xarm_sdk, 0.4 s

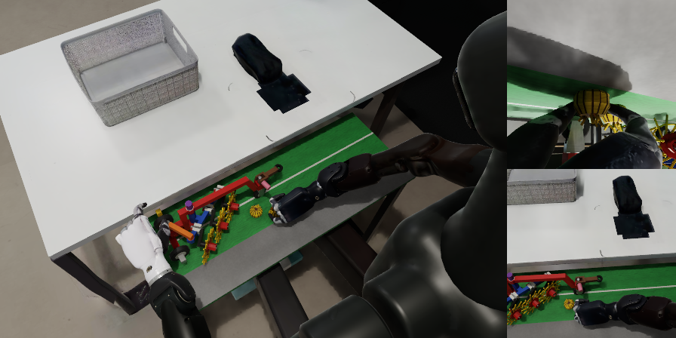R 408 53 -119, 60 37 -71, -52 85 0, 32, tips 1 86 168, -1 136 184, -14 93 121, -32 100 124, -51 106 119. L 450 362 72, 73 -43 -52, 68 40 62, 51, tips -4 89 165, -5 159 169, 12 111 112, 28 109 113, 48 110 110. Camera -14 345 882, 48 -26 -84, -47 -88 0
right.set_servo_cartesian([408.1, 53.3, -118.9, 179.9, 44.5, -148.6])
right.set_gripper_position(286)
right.move_thumb(0.7, 86.3, 168.2)
right.move_index(-1.0, 135.6, 183.6)
right.move_middle(-13.7, 92.9, 121.0)
right.move_ring(-32.2, 100.0, 124.0)
right.move_little(-51.2, 106.1, 119.0)
left.set_servo_cartesian([450.3, 361.9, 72.2, 130.2, 35.7, 85.9])
left.set_gripper_position(456)
left.move_thumb(-4.2, 89.3, 164.6)
left.move_index(-4.7, 158.6, 169.2)
left.move_middle(12.1, 110.7, 111.9)
left.move_ring(27.7, 108.9, 113.2)
left.move_little(48.2, 110.0, 110.4)

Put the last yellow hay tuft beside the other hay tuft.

right.set_servo_cartesian([407.2, 53.8, -120.0, 180.4, 44.7, -148.3])
right.set_gripper_position(512)
right.move_thumb(1.2, 80.7, 169.9)
right.move_index(-0.8, 144.5, 184.4)
left.set_servo_cartesian([450.3, 361.9, 72.2, 130.1, 35.7, 85.8])
left.set_gripper_position(508)
left.move_thumb(-4.2, 89.5, 164.5)
left.move_index(-4.7, 158.4, 169.2)
left.move_middle(12.1, 110.7, 111.8)
left.move_ring(27.7, 108.9, 113.3)
